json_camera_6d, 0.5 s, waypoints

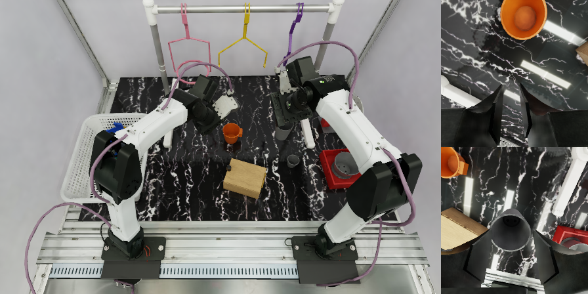R 212 -87 798, -12 4 99, 95 -28 12, 59. L -43 -66 880, 37 16 92, 47 82 -33, 20. Camera 850, -2 -51 -86
{"right": {"position": [0.212, -0.087, 0.798], "rotation": [-0.280, -0.960, 0.006, 0.953, -0.277, 0.123], "gripper": 0.059}, "left": {"position": [-0.043, -0.066, 0.880], "rotation": [0.800, -0.556, -0.224, 0.474, 0.815, -0.333], "gripper": 0.020}}

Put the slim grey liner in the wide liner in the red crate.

{"right": {"position": [0.325, -0.053, 0.779], "rotation": [-0.131, -0.991, 0.008, 0.991, -0.131, 0.036], "gripper": 0.045}, "left": {"position": [0.062, -0.060, 0.897], "rotation": [0.781, -0.587, -0.212, 0.514, 0.798, -0.315], "gripper": 0.020}}
